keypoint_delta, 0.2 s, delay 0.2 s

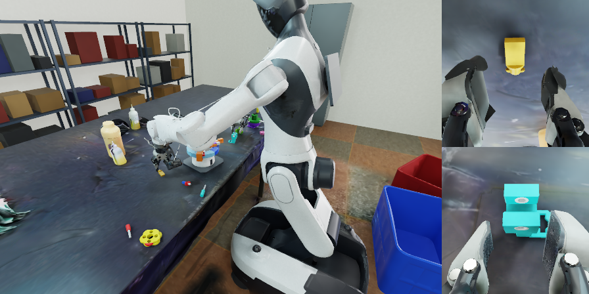R 99 621 1365, -24 49 -84, -96 1 28, 46. L -305 635 962, -13 98 15, -77 0 -64, 45. Camera 684, 0 47 88, 100 0 0

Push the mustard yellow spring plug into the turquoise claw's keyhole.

R505491518503500499494500502 L500500500497500497503500503
